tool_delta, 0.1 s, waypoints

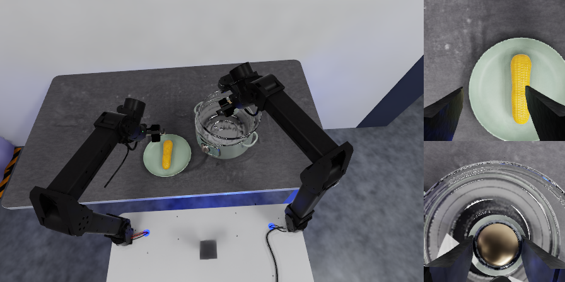R 54 650 529, -30 83 47, 84 0 54, 46. L -259 728 449, 2 91 40, 100 -3 2, 61. Camera 885, -2 86 51, 100 2 0

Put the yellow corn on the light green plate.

R498494515500501499454 L500500500500500500501
